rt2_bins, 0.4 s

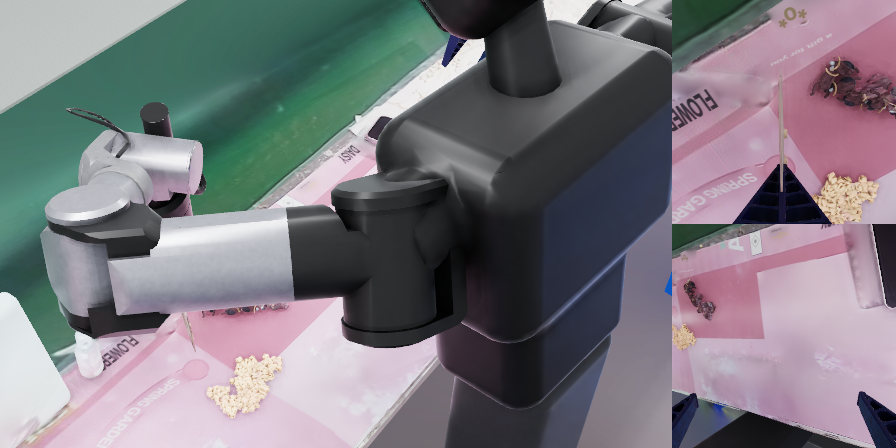R 333 -342 252, 20 57 -80, 0 -81 -58, 103. L 393 214 116, 14 -11 -98, -41 -91 5, 1. Camera -409 705 1162, 49 -51 -71, -72 -70 0

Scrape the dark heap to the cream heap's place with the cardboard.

0 128 128 128 128 128 128 0 142 119 98 134 124 136 255
